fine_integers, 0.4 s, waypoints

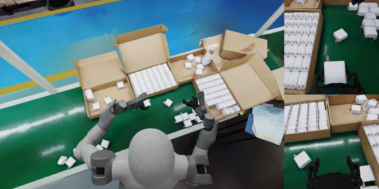R 462 -309 126, 78 25 -58, 28 -96 -2, 70. L 423 13 114, 34 -68 -65, -90 -44 0, 50. Camera 37 44 1219, 38 0 -92, 2 -100 1
46242,-30871,12583,-26366,-3664,-13565,7040,42318,1338,11404,21296,-13259,9850,5024

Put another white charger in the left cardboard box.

46242,-30871,12583,-26366,-3664,-13565,7040,48402,15634,11413,22393,-12596,9709,831
